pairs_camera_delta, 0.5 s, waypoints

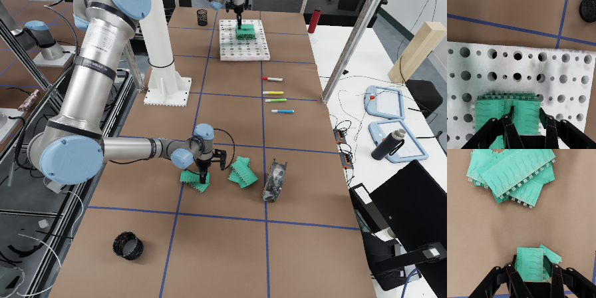R -97 136 1116, -7 66 75, -3 75 -67, 65. L 125 -973 1808, 9 52 85, -4 -85 52, 60. Camera 1004, 1 -58 -82

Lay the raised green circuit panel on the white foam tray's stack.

R: position x=+1 y=-1 z=+1 rotation rx=+0.4 ry=+0.0 rz=+0.0 grip=+1 | L: position x=+0 y=+2 z=+0 rotation rx=+0.5 ry=-0.2 rz=-0.2 grip=+11
